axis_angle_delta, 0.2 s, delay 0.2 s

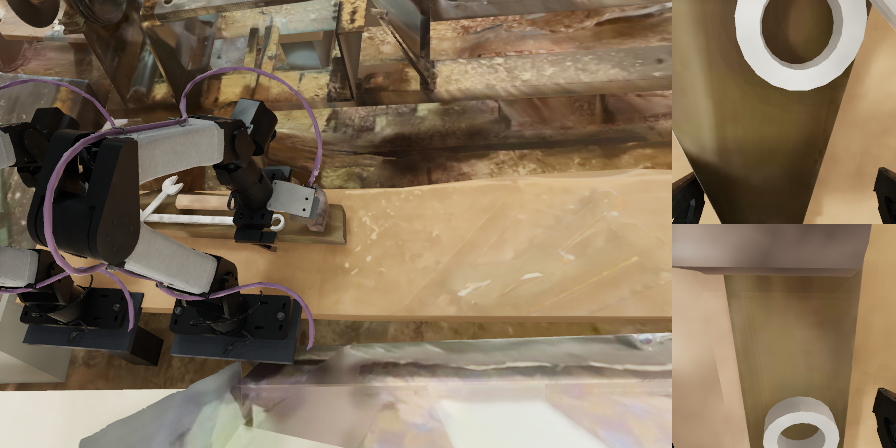R 172 -190 35, -4 -6 -100, -100 5 4, 89. L 163 150 47, -5 0 -100, -99 -16 5, 89. Camera -253 -547 886, 43 26 -87, 12 -97 -23

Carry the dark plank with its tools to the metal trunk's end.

right position: 0.5 0.0 8.3; rotation: 0.13 -0.88 -0.45 0.9; gripper: 8.9
left position: 0.7 0.0 8.2; rotation: 0.03 -0.98 0.19 1.4; gripper: 9.0
